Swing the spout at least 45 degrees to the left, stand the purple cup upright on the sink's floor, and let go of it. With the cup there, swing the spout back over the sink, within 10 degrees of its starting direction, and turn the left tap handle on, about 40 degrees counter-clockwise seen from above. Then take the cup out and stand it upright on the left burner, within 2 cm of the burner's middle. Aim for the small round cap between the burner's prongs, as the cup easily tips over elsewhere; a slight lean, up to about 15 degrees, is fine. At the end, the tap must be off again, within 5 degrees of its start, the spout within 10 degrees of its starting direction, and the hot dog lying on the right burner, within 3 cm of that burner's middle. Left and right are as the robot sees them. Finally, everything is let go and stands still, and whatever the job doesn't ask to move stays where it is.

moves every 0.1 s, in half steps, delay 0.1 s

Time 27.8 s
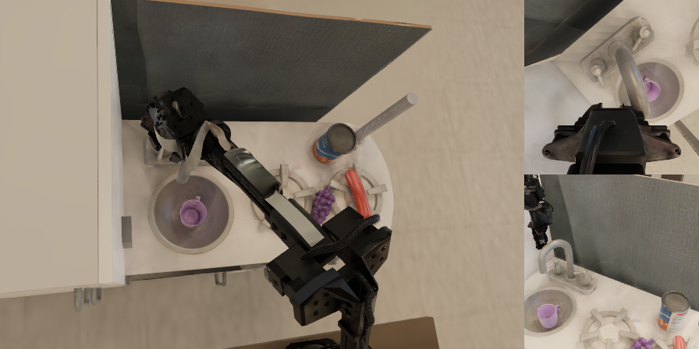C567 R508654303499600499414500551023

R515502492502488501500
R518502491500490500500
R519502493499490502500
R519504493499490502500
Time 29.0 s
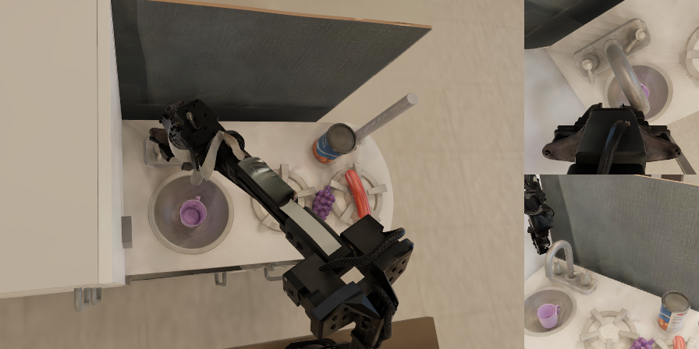C567 R512654300499600499408499539023

hold
hold
hold
R480504510500516500500
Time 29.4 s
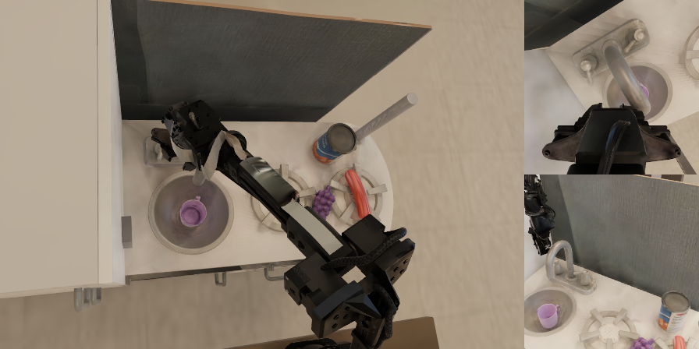C567 R512654300498600499408499539023

R460512519500530500500
R455518523500530500500
R464526514497528497500
R472550508497512497500
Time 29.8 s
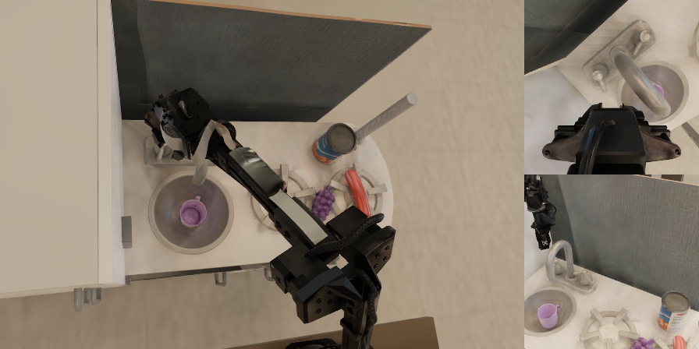C567 R506656306497600501420497560023

R479568506497496497500
R487558500497494497500
R493546502499492497500
R498542506500488500500
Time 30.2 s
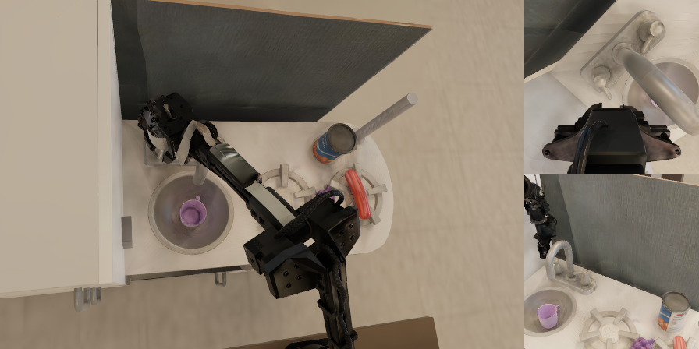C567 R505666307498600498419500559023

R497532503502490501500
R500526500501482498500
R500524500501468498500
R500530500500464500500
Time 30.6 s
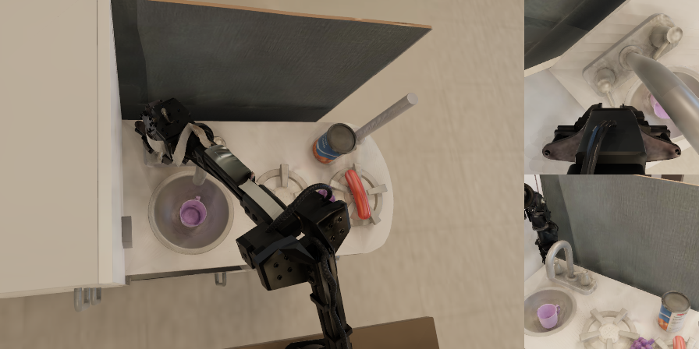C567 R505671307498600499411499546023

R502528501500470500500
R503520499499482497500
R500516500499488497500
R497518501500488500500
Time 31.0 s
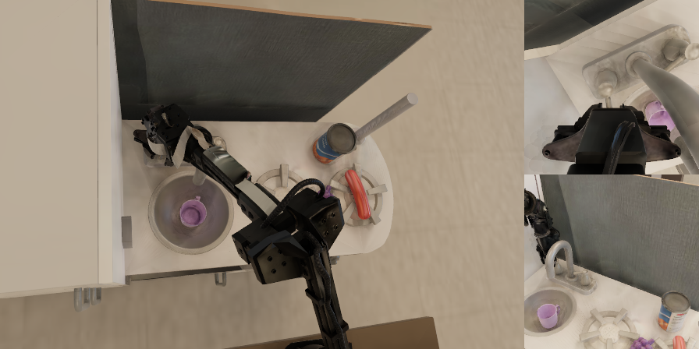C567 R506675307499600498405499531023

R498520499500488500500
R498520499500490500500
R498520499500490500500
R497512501501494498500
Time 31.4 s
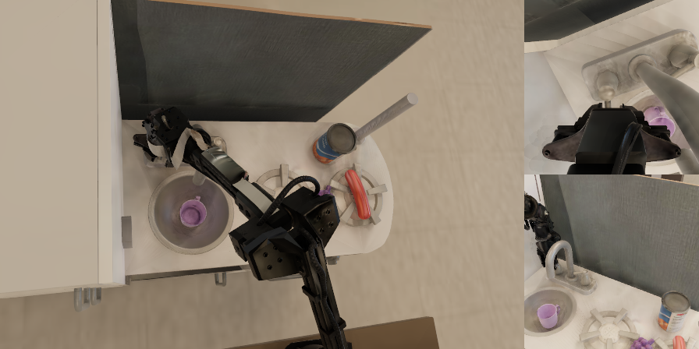C567 R506678307499600498403499523023

R498506499
R497504501
R498504499
R496504499
R498504499
